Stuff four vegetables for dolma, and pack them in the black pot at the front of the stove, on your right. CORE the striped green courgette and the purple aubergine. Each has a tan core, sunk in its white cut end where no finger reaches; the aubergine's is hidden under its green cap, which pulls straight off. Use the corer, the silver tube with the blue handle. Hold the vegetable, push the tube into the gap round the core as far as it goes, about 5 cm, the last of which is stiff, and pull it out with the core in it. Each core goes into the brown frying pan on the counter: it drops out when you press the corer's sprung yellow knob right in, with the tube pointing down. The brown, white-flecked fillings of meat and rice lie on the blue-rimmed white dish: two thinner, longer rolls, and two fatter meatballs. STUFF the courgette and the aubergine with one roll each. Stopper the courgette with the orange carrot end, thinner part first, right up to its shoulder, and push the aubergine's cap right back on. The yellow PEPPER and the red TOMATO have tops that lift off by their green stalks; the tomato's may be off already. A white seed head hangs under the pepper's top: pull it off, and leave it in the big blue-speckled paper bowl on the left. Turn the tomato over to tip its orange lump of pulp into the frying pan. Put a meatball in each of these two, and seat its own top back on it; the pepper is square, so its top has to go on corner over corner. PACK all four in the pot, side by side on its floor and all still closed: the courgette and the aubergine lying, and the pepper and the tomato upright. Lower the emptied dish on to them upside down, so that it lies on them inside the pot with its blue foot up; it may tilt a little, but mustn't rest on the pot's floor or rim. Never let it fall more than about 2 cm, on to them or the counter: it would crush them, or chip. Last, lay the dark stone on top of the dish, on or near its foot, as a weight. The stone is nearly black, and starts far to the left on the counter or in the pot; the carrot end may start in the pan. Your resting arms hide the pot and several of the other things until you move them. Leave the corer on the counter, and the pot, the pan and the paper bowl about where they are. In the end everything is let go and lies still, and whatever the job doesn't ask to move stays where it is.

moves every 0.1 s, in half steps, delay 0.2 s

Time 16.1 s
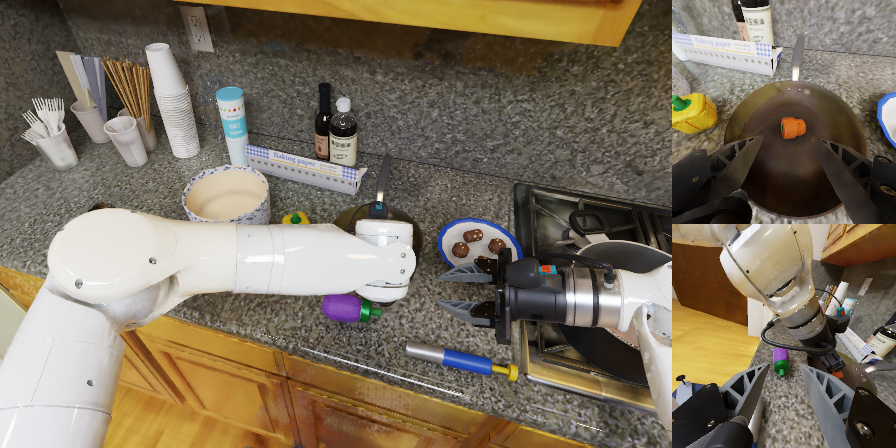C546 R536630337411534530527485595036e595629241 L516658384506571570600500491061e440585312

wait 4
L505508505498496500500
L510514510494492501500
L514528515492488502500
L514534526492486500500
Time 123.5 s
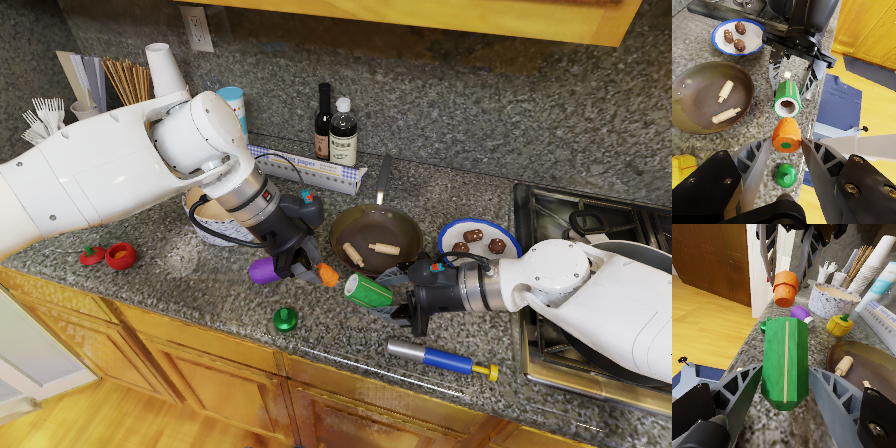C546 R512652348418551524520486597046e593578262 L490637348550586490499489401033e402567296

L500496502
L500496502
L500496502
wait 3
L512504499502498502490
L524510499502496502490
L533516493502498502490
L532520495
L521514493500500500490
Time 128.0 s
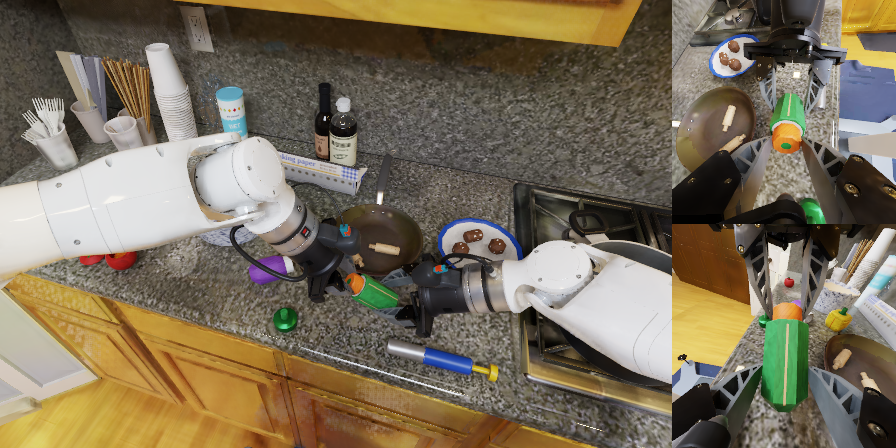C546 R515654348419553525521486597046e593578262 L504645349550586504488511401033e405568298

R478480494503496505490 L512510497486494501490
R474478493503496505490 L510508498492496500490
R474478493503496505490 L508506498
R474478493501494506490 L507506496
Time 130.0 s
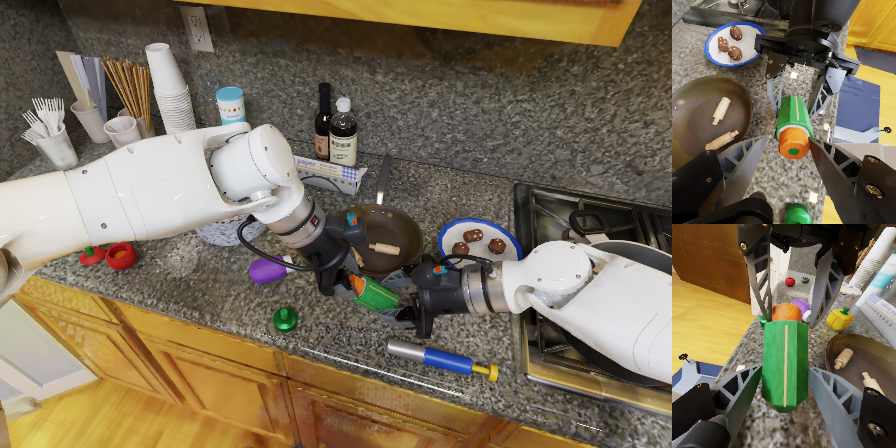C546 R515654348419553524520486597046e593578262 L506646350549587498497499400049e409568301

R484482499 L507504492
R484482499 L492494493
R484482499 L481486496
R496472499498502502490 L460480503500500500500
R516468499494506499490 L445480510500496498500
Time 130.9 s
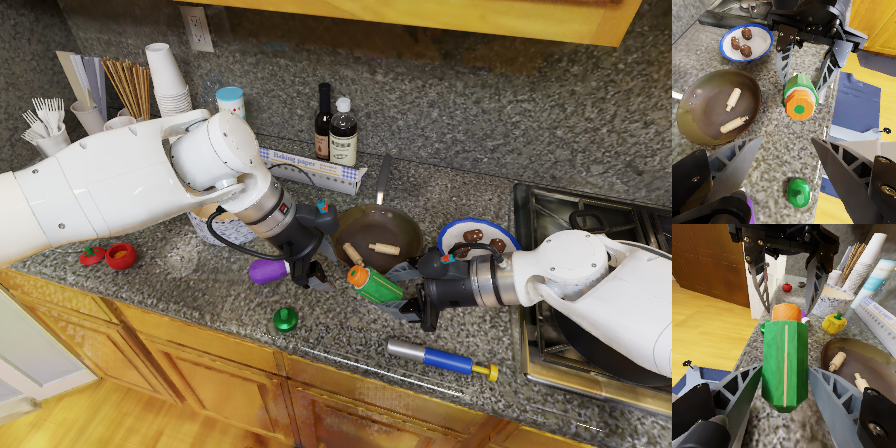C546 R517646347419553525525491597046e594575258 L495641352551586500500500400067e402567296

R556448496487516499490 L449512517501488494500
R545460498491514498490e517496466 L460510513501492496500
R547466498491514498490e517500466 L458512513502492498500
R552464493487516499490 L447512520501488496500
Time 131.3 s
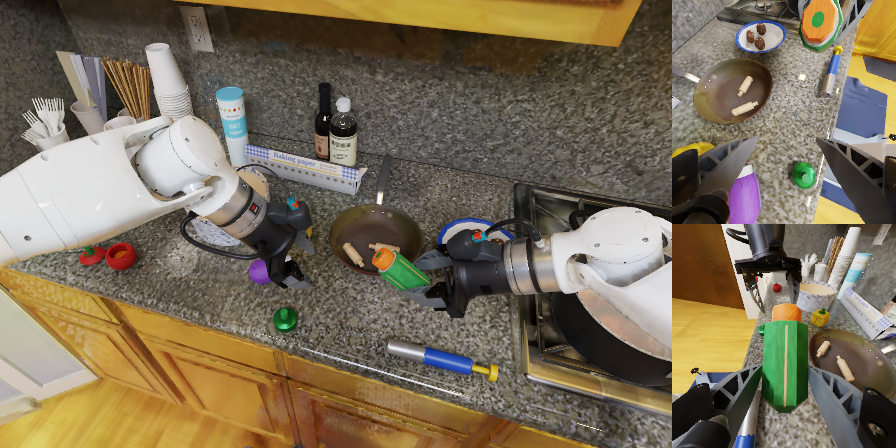C546 R527636346423557529535500594046e597570250 L486642355554584504507500400073e395570292

R563464497487520499490 L436516524501484494500
R567464498487522499490 L438514524501486494500
R571474497483522498490 L439514521501488494500
R571478497483522498490 L440514523501486494500
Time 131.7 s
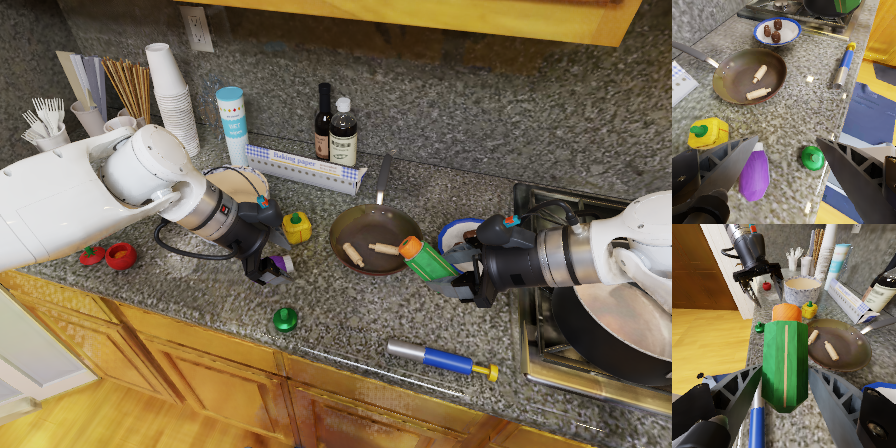C546 R539629344428562533548509587046e600569243 L473645360557582511517500402073e388574286

R573486496485522497490 L444514523501486496500
R574490494483522498490e509506477 L447512522501488496500
R574496494483524498490e508510482 L453510518501490496500
R571498497485524499490 L454512516501490496500
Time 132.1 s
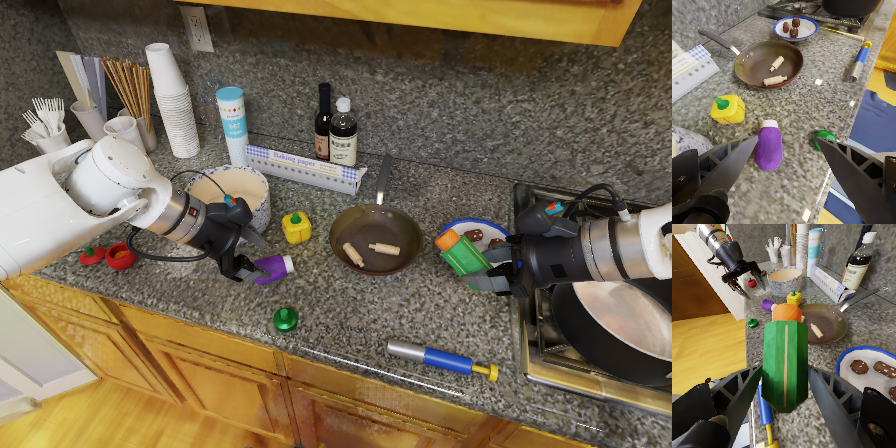C546 R553626343435568535561519577046e601568239 L462647365559579517527501404073e383578282

R574502494483522498490 L462514514501492496500
R576500494481522496490 L466516514502492498500
R574500494481524496490 L480524511
R572500494483524496490 L493530506498498498500
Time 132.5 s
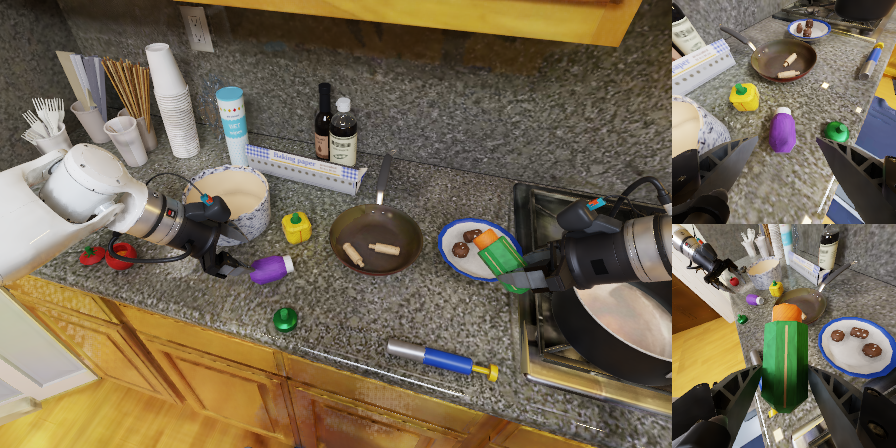C546 R565626342441572536571526565046e602568237 L455648368560577521532501405073e381580279

R574502494483522496490 L500526502
R574502494483522496490 L500522500
R572502494483522496490 L500514500
R570502493483522498490 L500508498
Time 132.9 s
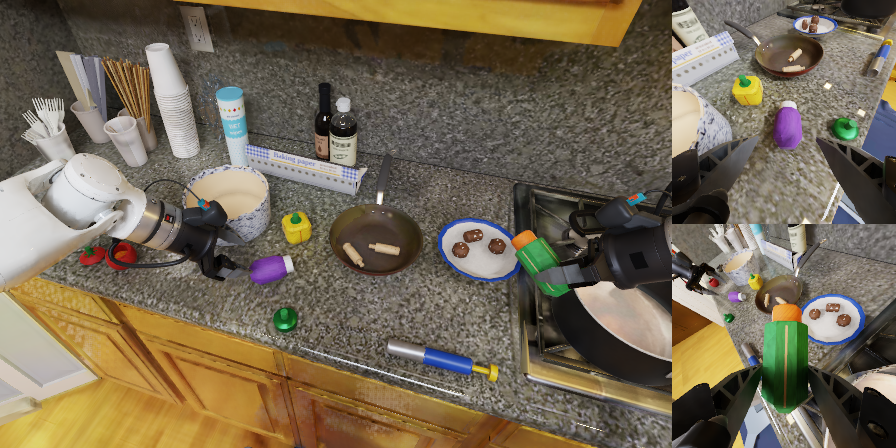C546 R580626340448578535581532549046e600566238 L454652369561576522534500406073e381581280

R566502494483520498490 L500504498
R564506492483520496490 L500504498
R556508494485518495490 L500504500
R548508494487514497490 L500504500
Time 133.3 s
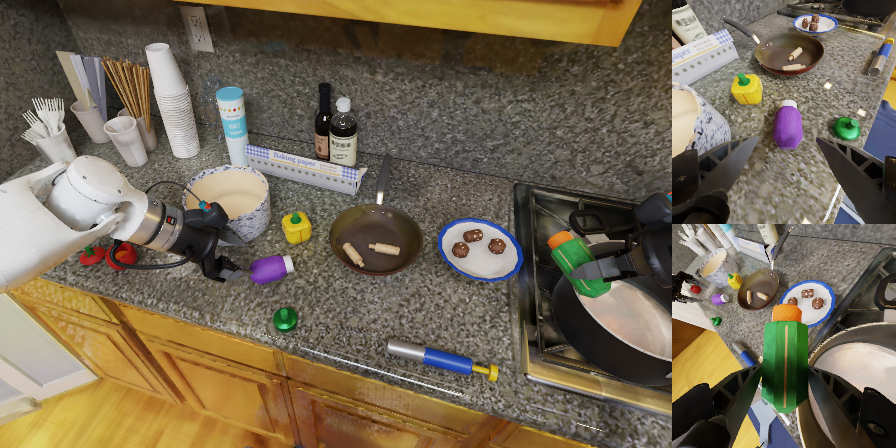C546 R593625339454583533588536532046e598564242 L454653369561576522534500406073e381581280

R532508495491510498490 L500504498
R527508494491510498490 L498504498
R527506494492508500490e482486522 L498504498
R530506496494508499490e481486525 L500506498
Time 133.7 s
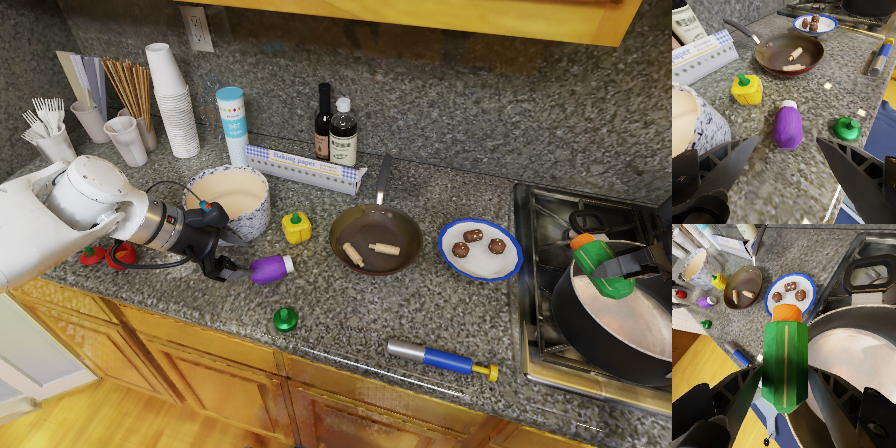C546 R600625338458586530590536522046e596563246 L454653369561576522534500406073e381581280

R521506495495506497490 L500506498
R514500497495504497490 L498504498
R516500497496506499490 L500504498
R520504496496506499490 L500504498
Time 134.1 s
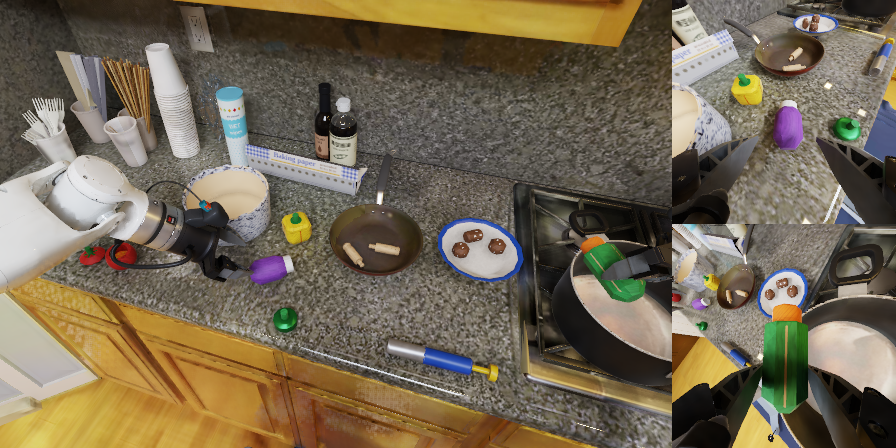C546 R604625338459587529591537517046e594562250 L454653369561576522534500406073e381581280

R519506494496506499490 L500504498
R516506497495504497490e485494518 L500504498
R515506495494504499490e484494522 L500504498
R513504495495504497490 L500504498
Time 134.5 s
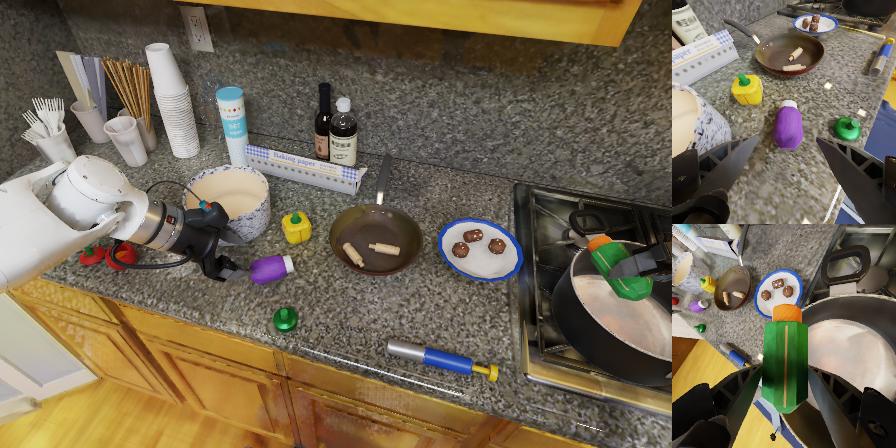C546 R606626338460587529592537514046e593562251 L454653369561576522534500406073e381581280

R510504498
R503502497
hold
hold
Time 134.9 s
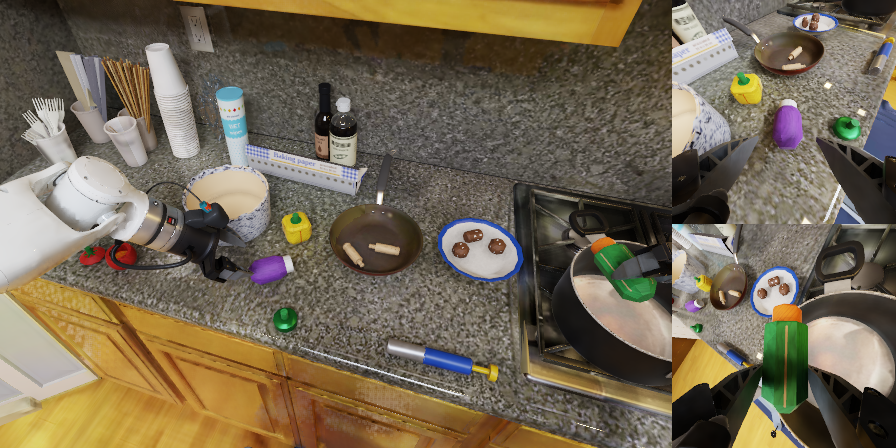C546 R608626337462588527592536512046e591561253 L454653369561577522534500406073e381581280

hold
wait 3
R502514498498502502490 L505512503
R501528496498504502490 L511524506
R503554493498506502490 L522540507500498502500
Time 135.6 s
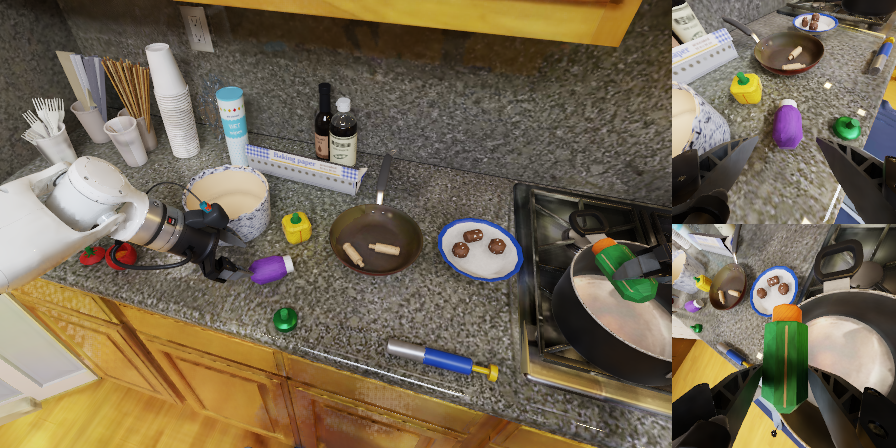C546 R608626337462588528592537511046e592561253 L454654369561576522534500406073e381581281

R496564493497504505490 L529548510
R494564493 L529544504
R495570495 L524536505
R495570497 L514524507
